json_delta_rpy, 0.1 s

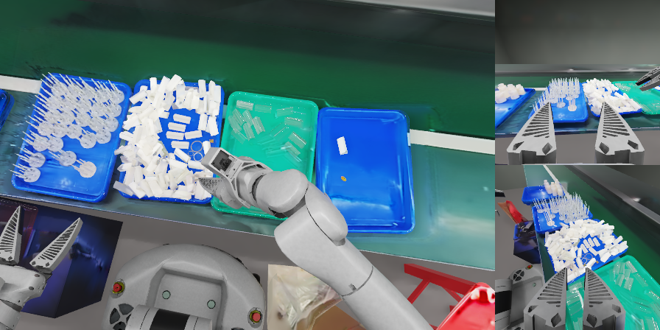R 511 -53 136, 21 53 -82, 93 -37 0, 43. L 341 257 172, 93 -1 -37, 0 -100 1, 119. Camera 354 -165 947, 23 4 -97, 19 -98 1

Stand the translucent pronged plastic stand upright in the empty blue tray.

{"right": {"position": {"x": -5.7, "y": 27.5, "z": 1.1}, "rotation": {"roll": 0.1, "pitch": 0.0, "yaw": 1.6}, "grip": 0.42}}
